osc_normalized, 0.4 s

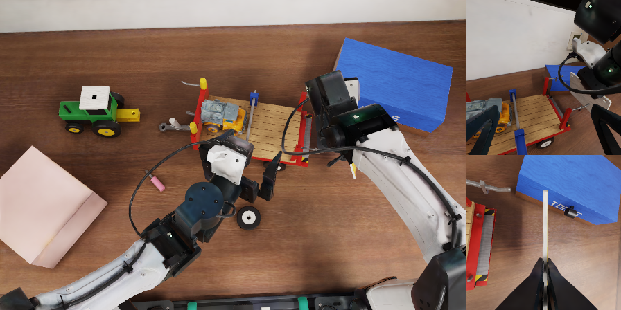R 353 -227 173, 43 -38 -82, -11 -92 37, 4. L 292 -22 244, 83 -55 -13, -53 -84 14, 98. Camera 23 28 898, 36 -2 -93, -4 -100 0

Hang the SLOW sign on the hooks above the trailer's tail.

[0.007, 0.041, -0.008, -0.005, -0.011, -0.011, 1.00, 0.033, -0.141, -0.114, 0.008, -0.108, -0.106, -0.98]
